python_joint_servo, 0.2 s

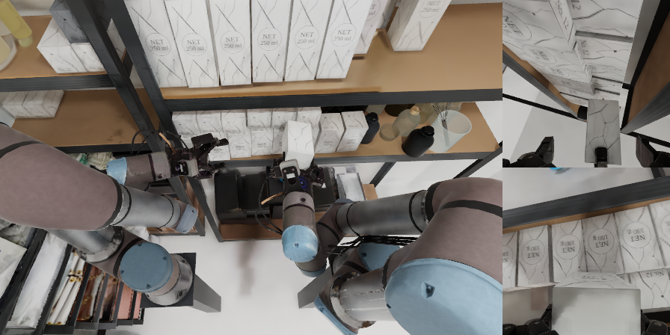R joints 134 -92 159 -221 -138 28, 291 -115 176, 95 -13 -29, 17 98 13, 78. L joints 63 -87 158 -232 -131 91, 308 94 180, 32 -91 -25, 29 -16 94, 88. Camera -147 26 876, 50 0 -86, -4 -100 -2
right.servo_j([2.332, -1.614, 2.781, -3.850, -2.412, 0.497])
right.gripper.move(0.078)
left.servo_j([1.096, -1.518, 2.765, -4.050, -2.288, 1.591])
left.gripper.move(0.088)

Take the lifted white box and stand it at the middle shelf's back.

right.servo_j([2.490, -1.517, 2.636, -3.747, -2.366, 0.565])
right.gripper.move(0.060)
